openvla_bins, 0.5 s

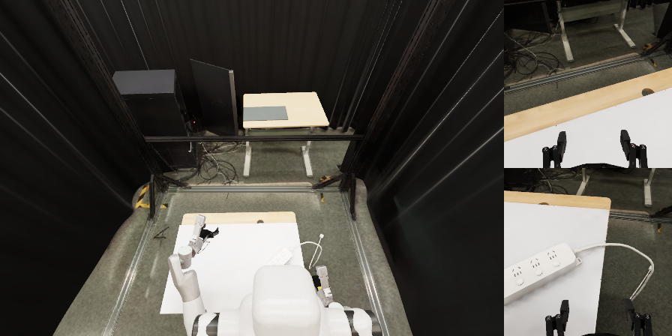R 309 554 1112, -16 -24 96, 98 -14 13, 70. L -229 333 1163, 26 -24 93, 96 20 -22, 70. Camera 1352, -2 -66 -75

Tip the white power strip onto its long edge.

128 128 128 128 128 128 250 160 143 134 79 188 163 255
